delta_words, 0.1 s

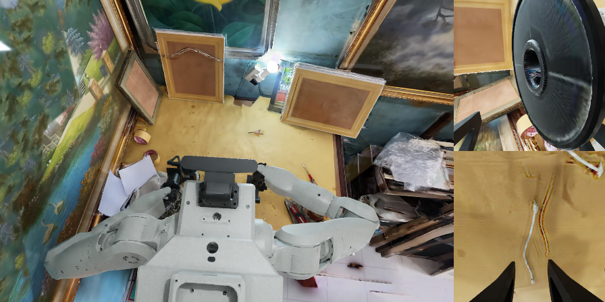R 159 1283 491, -1 100 -1, -99 0 14, 31. L -233 1188 584, 6 38 92, -2 92 -38, 89. Camera 1325, 1 87 49, 100 -1 0

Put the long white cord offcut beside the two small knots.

R right 1 down 5 near 1 tipaway 0 open 1
